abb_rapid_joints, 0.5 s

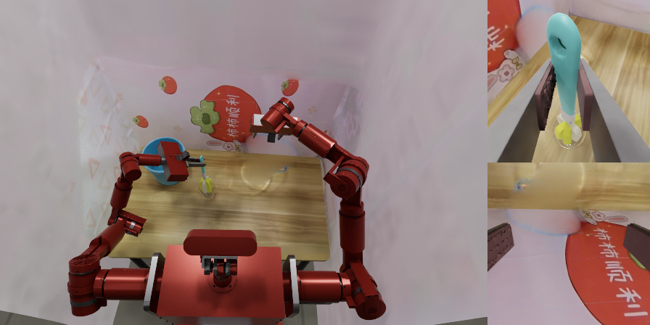R joints -124 -100 144 -56 -35 -77 51, 563 -141 391, 37 9 -92, -1 100 10, 94. L joints -131 -86 114 -113 -51 91 12, 499 120 285, 34 -77 -54, -92 -39 -1, 16. Camera -159 -37 1264, 56 -1 -83, 1 -100 2
T_ROB_R: MoveAbsJ [-123.5,-100.5,144.1,-55.7,-34.6,-76.8,51.1], vmax, fine, tool0;
T_ROB_R: g_MoveTo 94.0;
T_ROB_L: MoveAbsJ [-131.4,-86.4,113.7,-113.3,-51.5,91.2,12.1], vmax, fine, tool0;
T_ROB_L: g_MoveTo 15.6;

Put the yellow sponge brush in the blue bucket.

T_ROB_R: g_MoveTo 93.6;
T_ROB_L: MoveAbsJ [-135.5,-86.8,113.1,-112.8,-53.1,93.2,9.3], vmax, fine, tool0;
T_ROB_L: g_MoveTo 0.0;
